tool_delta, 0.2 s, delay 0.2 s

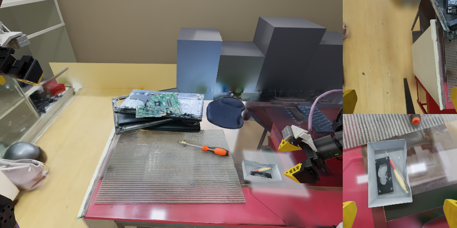R 347 452 357, -64 74 19, 28 -1 96, 90. L -396 219 428, 5 90 43, 100 -1 -9, 94. Camera 525, 0 61 79, 100 0 0

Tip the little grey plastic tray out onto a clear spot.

R508494504503506501499
